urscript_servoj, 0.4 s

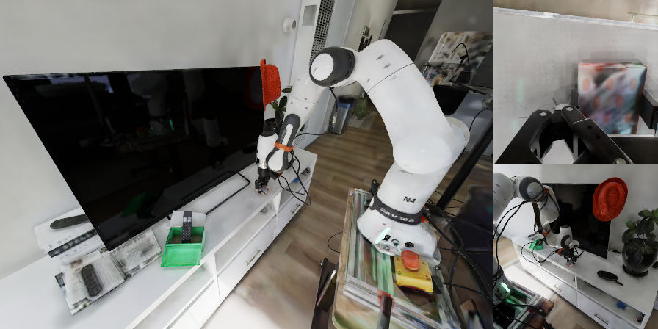R joints -23 48 3 -120 -25 170 9, 510 -154 11, 0 -2 -100, 9 100 -2, 60. Camera 199 598 678, 41 -74 -53, -86 -50 3
servoj([-0.4009, 0.8311, 0.0584, -2.0998, -0.4321, 2.9643, 0.1615])
rq_move(79)

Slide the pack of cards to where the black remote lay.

servoj([-0.4304, 0.8390, 0.0817, -2.0878, -0.4300, 2.9501, 0.1261])
rq_move(198)
